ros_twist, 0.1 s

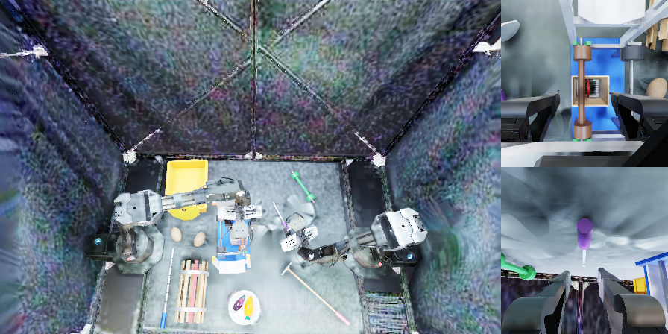R 92 -147 60, 69 33 -64, -44 90 -1, 27. L 52 43 178, -33 0 -94, -8 100 3, 59. Camera -225 -6 1236, 45 2 -89, 2 -100 -1

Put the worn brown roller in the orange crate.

right_twist: {linear: {x: 0.000, y: 0.000, z: 0.000}, angular: {x: 0.00, y: 0.00, z: 0.00}}
right_gripper: {position: 0.027}
left_twist: {linear: {x: -0.006, y: -0.003, z: -0.025}, angular: {x: 0.00, y: 0.00, z: 0.00}}
left_gripper: {position: 0.060}
